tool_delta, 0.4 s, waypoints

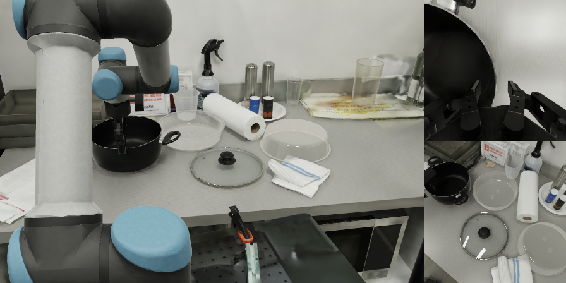R -281 617 1120, 0 100 0, 14 0 -99, 45. Camera 734, 0 47 88, 100 0 0

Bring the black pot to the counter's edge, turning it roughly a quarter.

R504502526500500500497
